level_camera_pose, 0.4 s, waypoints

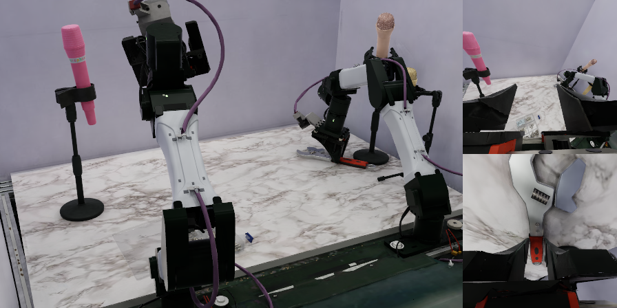R 325 656 1523, -17 98 9, 46 0 89, 32. L -114 232 1046, -6 -25 97, 97 -23 0, 87. Camera 671, 0 39 92, 100 0 0
R581664631483598509546500589032 L471558511494475597597477500087

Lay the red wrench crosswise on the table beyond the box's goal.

R581650630482598508546501589000
